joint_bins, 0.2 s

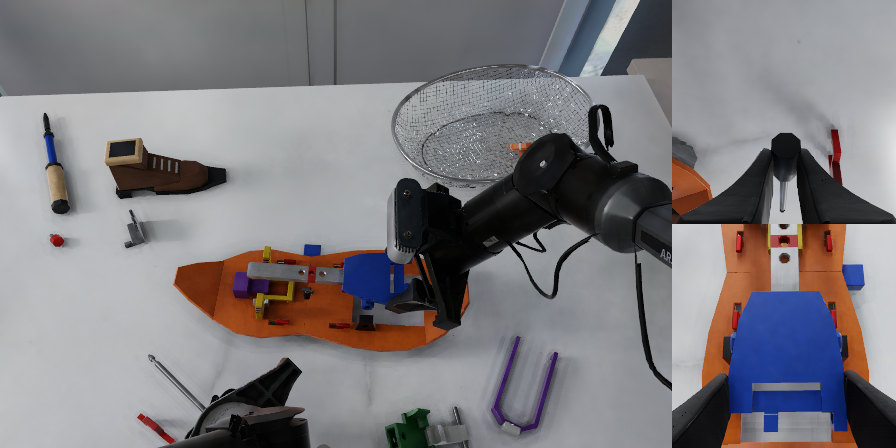R joints 14 117 -78 43 54 -99, 382 -87 88, 5 57 -82, 100 -8 0, 66. L joints -62 104 -55 33 56 47, 228 105 66, 34 31 -89, -74 67 -5, 15. Camera 83 -6 643, 56 -2 -83, -3 -100 0

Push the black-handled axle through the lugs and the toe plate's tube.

128 128 128 128 128 128 64 113 110 137 160 103 123 0
